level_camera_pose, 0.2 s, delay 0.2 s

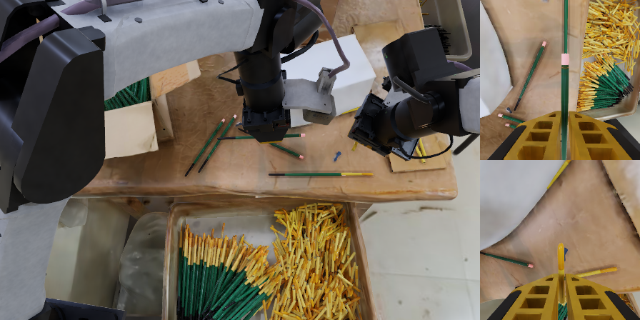R 175 566 290, -23 93 29, 85 33 -40, 4. L 18 520 279, 13 98 -15, -2 -15 -99, 5. Camera 651, -6 91 41, 100 7 0
R544642323477593529585533460004 L504630320513598485498485401005

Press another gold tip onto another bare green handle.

R540634325466580549560559446000 L506626319522594474524469408000
